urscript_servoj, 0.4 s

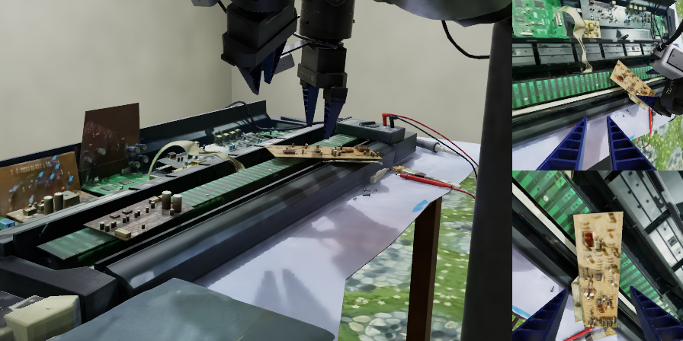R joints -38 -27 48 -98 -31 92 -83, 325 -117 107, 13 0 -99, 76 -64 10, 76. L joints 2 22 -8 -130 42 80 71, 308 97 210, 39 -51 -77, -18 -86 48, 26. Camera -155 822 314, 53 -81 -26, -84 -54 0
servoj([-0.6560, -0.4796, 0.8421, -1.7097, -0.5488, 1.6139, -1.4419]) # right
rq_move(67) # right
servoj([0.0365, 0.3801, -0.1368, -2.2641, 0.7260, 1.4017, 1.2369]) # left
rq_move(191) # left

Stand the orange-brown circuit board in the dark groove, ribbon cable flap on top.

servoj([-0.6537, -0.4605, 0.8640, -1.6240, -0.5316, 1.5411, -1.4619]) # right
rq_move(64) # right
